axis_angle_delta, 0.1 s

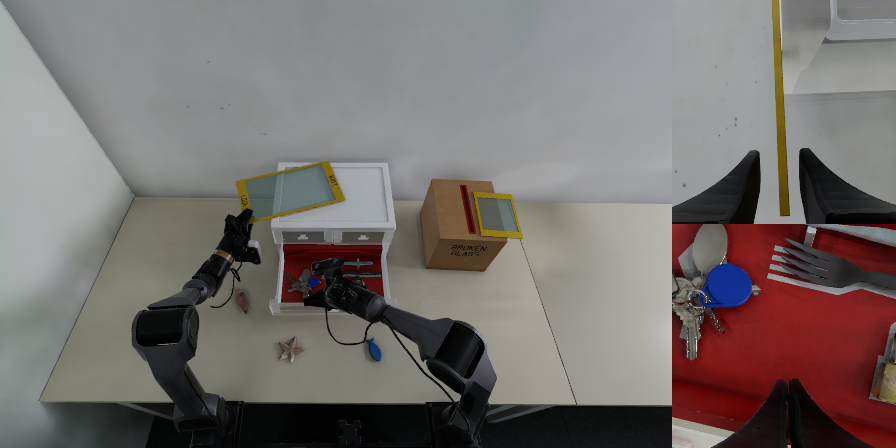R 292 8 137, 37 8 -93, 22 -97 0, 0. L 485 247 239, 94 -33 0, 0 1 -100, 21. Camera -100 12 1055, 57 -1 -82, 1 -100 2

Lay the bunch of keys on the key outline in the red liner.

right position: 0.0 0.0 0.0; rotation: 0.90 0.34 -0.29 0.1
left position: 0.1 -0.1 -0.3; rotation: -0.51 0.81 -0.28 0.5; gripper: 2.2
